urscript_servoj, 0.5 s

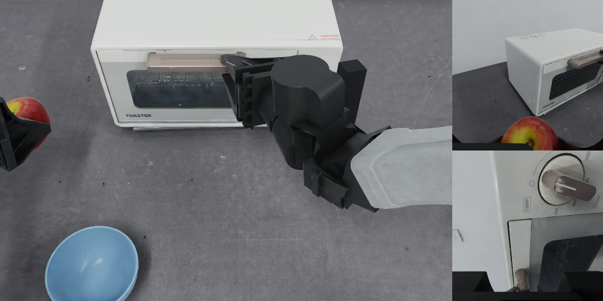R joints 39 101 50 38 26 97, 421 -4 180, 96 21 -20, -20 -2 -98, 27. L joints 15 71 36 14 46 15, 360 277 152, 81 -53 -25, -54 -84 1, 65. Camera -26 17 594, 59 -3 -81, -4 -100 0
servoj([0.6831, 1.7612, 0.8792, 0.6565, 0.4585, 1.6997]) # right
rq_move(161) # right
servoj([0.2590, 1.2473, 0.6350, 0.2440, 0.7986, 0.2558]) # left
rq_move(30) # left

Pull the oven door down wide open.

servoj([0.7120, 1.7267, 0.8342, 0.6909, 0.4811, 1.6884]) # right
rq_move(255) # right
rq_move(65) # left
